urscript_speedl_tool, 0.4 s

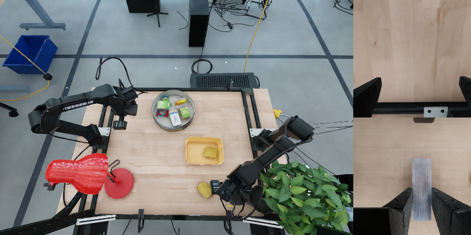R 246 872 -19, 0 94 -34, -100 0 -1, 19. L -287 780 352, 0 100 0, -1 0 -100, 79. Camera 910, -1 91 41, 100 1 0

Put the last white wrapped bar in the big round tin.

speedl(in_tool([0.005, 0.029, -0.161, 0.01, -0.01, 0.00]), a=5) # right
rq_move(205) # right
speedl(in_tool([0.000, 0.000, 0.000, 0.00, 0.00, 0.00]), a=5) # left
rq_move(0) # left
